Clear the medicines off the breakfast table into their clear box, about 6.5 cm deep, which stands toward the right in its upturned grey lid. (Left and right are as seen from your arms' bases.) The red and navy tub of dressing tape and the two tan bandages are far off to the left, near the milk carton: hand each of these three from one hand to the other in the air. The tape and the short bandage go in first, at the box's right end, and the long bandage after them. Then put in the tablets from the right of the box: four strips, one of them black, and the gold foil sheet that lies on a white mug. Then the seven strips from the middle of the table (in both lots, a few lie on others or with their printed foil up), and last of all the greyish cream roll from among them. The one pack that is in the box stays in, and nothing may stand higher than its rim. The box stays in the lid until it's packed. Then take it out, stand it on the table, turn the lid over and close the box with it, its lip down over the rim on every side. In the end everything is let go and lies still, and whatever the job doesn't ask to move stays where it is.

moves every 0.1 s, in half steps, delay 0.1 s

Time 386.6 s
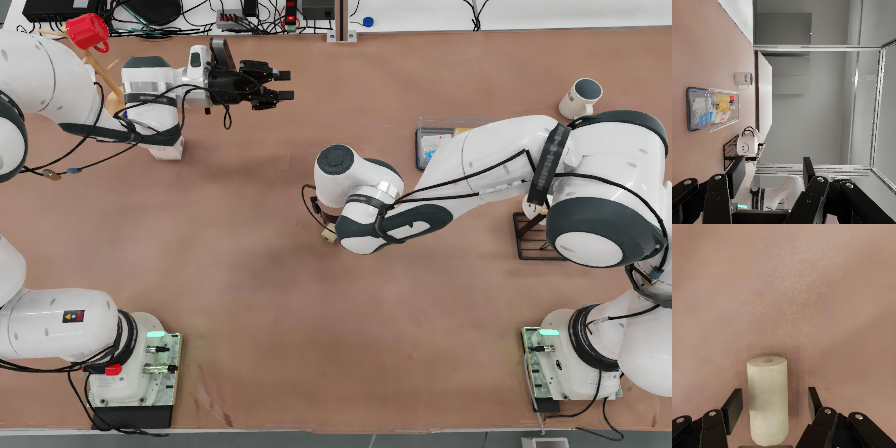C569 R495752342501600500582499443066e582613306 L471680402600500504500400500061e375599315

R491508504
R496502503
hold
R502496500
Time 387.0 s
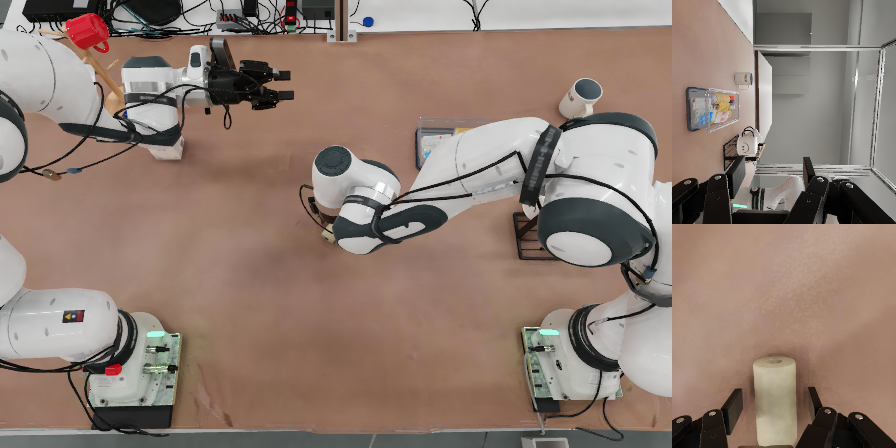C569 R493754343500600500582500443066e581615307 L471680402600500504500400500061e375599315

R504496497
R504496497
R504496497
R504496497
R504496499
R504496499
R504496499
R504496499
R504496499
R504496499
R504496499
R504498497
R505498497
R505500497
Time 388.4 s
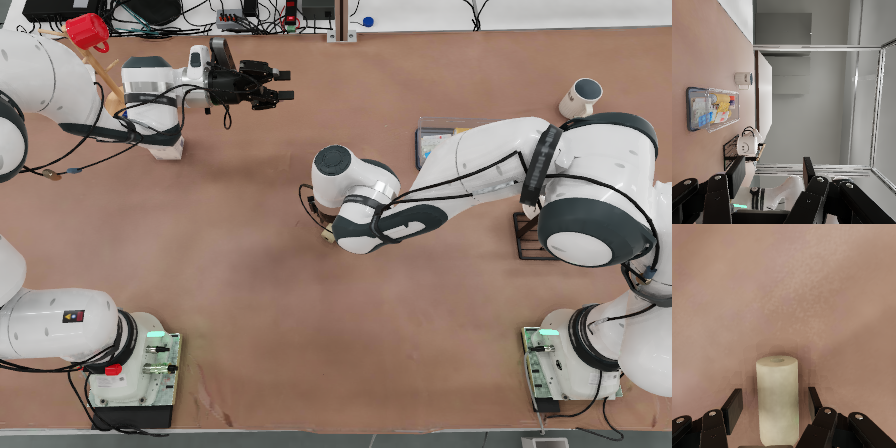C569 R493753343500600500582500443066e581615307 L471680402600500504500400500061e375599315

R505500497500500498460
R505500497500500498460
R505500497500500500460
R504500499500500500460
